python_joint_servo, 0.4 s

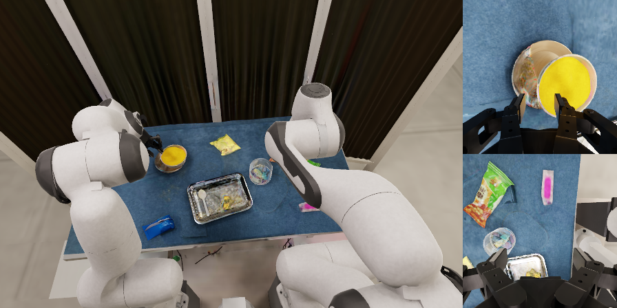R joints 1 -41 1 -153 0 112 46, 329 -243 315, 0 -1 -100, -100 -2 0, 85. L joints 1 21 8 -119 -31 136 -21, 578 289 110, 4 -31 -95, 13 -94 31, 38. Camera -155 -12 1101, 57 -2 -82, -8 -100 -3
right.servo_j([0.015, -0.723, 0.011, -2.673, -0.007, 1.951, 0.798])
right.gripper.move(0.085)
left.servo_j([0.015, 0.371, 0.144, -2.082, -0.533, 2.366, -0.368])
left.gripper.move(0.038)

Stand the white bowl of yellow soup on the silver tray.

left.servo_j([0.012, 0.416, 0.132, -2.083, -0.573, 2.407, -0.337])
